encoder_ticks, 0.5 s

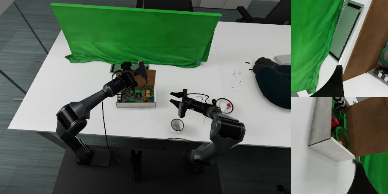R joints -11 93 -35 -86 -64 -28, 324 -162 153, 49 81 -32, 50 5 86, 40. L joints -44 97 -90 37 59 15, 391 87 256, 70 6 -71, -65 -35 -67, 79. Camera -167 -20 934, 52 2 -85, 7 -100 2
1921,3106,1651,1070,1325,1734,40,1550,3149,1025,2466,2723,2220,79

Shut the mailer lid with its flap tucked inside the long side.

1921,3106,1651,1070,1325,1734,40,1553,3245,960,2457,2712,2409,80
